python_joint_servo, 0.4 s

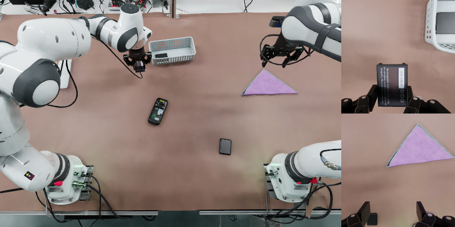R joints 6 -18 8 -133 4 107 18, 393 -410 301, -16 -3 -99, -7 -100 4, 76. L joints -35 26 2 -107 -1 128 -42, 514 190 116, -8 3 -100, 16 -99 -4, 49. Camera -98 28 1036, 35 0 -94, -1 -100 0
right.servo_j([0.111, -0.310, 0.144, -2.318, 0.067, 1.860, 0.320])
right.gripper.move(0.076)
left.servo_j([-0.615, 0.461, 0.029, -1.860, -0.012, 2.240, -0.734])
left.gripper.move(0.049)

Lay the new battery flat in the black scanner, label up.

right.servo_j([0.170, -0.424, 0.203, -2.539, 0.151, 1.989, 0.404])
left.servo_j([-0.675, 0.362, -0.017, -1.995, 0.028, 2.224, -0.716])
left.gripper.move(0.009)
